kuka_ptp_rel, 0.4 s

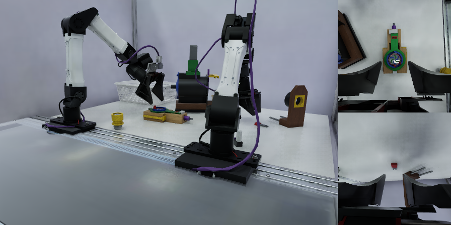R joints 8 128 105 -70 10 -71, 413 -303 57, -2 -19 -98, 99 -17 1, 57. L joints -19 94 55 -26 51 59, 284 93 91, 2 -82 -57, -100 -2 -1, 85. Camera -598 -497 284, 83 50 -23, 51 -86 0

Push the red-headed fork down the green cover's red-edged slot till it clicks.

R: PTP_REL {A1 -0.88, A2 0.21, A3 -4.70, A4 5.29, A5 -0.44, A6 -0.93}
R: GRIP(57.9)
L: PTP_REL {A1 0.00, A2 0.00, A3 0.00, A4 -0.14, A5 -0.09, A6 0.00}
L: GRIP(85.1)
